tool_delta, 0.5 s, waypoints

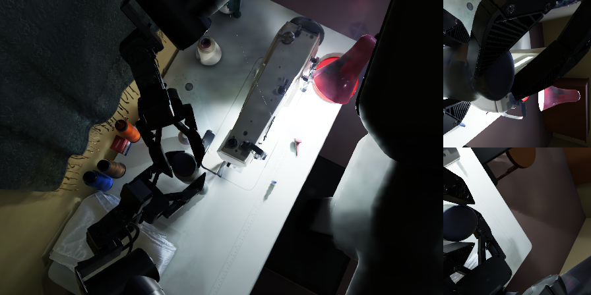R -78 686 87, 25 67 -70, -94 -1 -34, 53. L -68 768 99, 62 49 61, 70 -1 -71, 65. Camera 1000, 0 98 18, 100 0 0

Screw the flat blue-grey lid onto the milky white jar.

R499498500471500528495 L501499501535501480459
